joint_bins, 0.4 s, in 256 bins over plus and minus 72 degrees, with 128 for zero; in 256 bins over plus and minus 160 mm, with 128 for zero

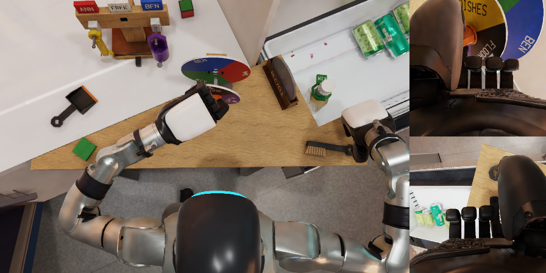R joints 22 -78 -42 -12 -19 -23 59, 216 -337 56, -22 15 -96, 97 16 -19, 32, tips -64 77 186, -70 126 191, -56 85 122, -74 95 116, -93 101 109. L joints -16 61 -8 -30 55 -28 7, 294 3 122, 46 -59 -66, -1 74 -67, 23, tips -24 -74 194, -26 -118 200, -29 -83 134, -49 -87 131, -70 -93 128. Camera 81 27 878, 18 0 -98, -1 -100 0

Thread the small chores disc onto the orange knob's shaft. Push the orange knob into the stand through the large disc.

128 123 133 121 124 139 130 99 128 128 128 128 128 128 128 128 128 128 128 128 128 128 128 128 128 128 128 128 128 128 18 128 128 128 128 128 128 128 128 128 128 128 128 128 128 128
